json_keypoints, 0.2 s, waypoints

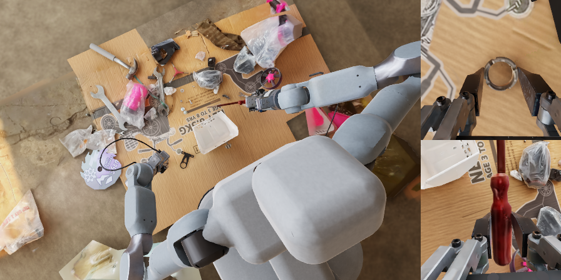R 302 -169 219, 34 24 -91, 91 -33 25, 23. L 271 293 25, 10 -26 -96, -94 -34 -1, 38. Camera 145 114 1444, 7 -5 -100, -48 -87 1
{"right": {"points": [261.4, -197.7, 328.3, 281.9, -162.0, 213.5, 321.5, -176.2, 224.3]}, "left": {"points": [258.2, 324.3, 139.8, 243.4, 283.7, 24.2, 297.8, 303.1, 24.9]}}

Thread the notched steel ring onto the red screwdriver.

{"right": {"points": [261.5, -197.8, 328.3, 292.6, -165.9, 216.4, 310.8, -172.5, 221.4]}, "left": {"points": [262.2, 325.8, 172.2, 256.7, 280.6, 59.8, 289.8, 292.4, 58.9]}}
